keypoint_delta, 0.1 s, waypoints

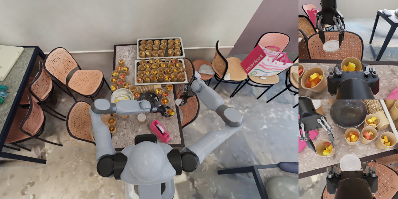R 259 1242 628, -31 95 5, 17 0 99, 74. L 183 1262 538, 78 62 9, 12 0 -99, 69. Camera 1356, -1 88 47, 100 1 0

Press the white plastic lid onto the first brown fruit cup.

R492495483502501505499501492 L507518500498499503501499491
